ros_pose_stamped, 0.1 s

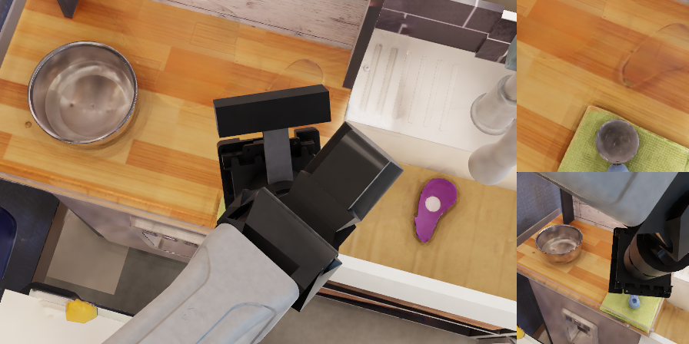R 296 -91 61, 50 28 -82, 42 -91 -5, 40. Camera 152 -120 769, 24 6 -97, 26 -97 0
pose: {position: {x: 0.2960, y: -0.0912, z: 0.0607}, orientation: {x: -0.933, y: -0.197, z: -0.289, w: 0.088}}
gripper: {position: 0.0403}

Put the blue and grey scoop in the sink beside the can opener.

pose: {position: {x: 0.3116, y: -0.0953, z: 0.0502}, orientation: {x: -0.926, y: -0.213, z: -0.303, w: 0.080}}
gripper: {position: 0.0398}
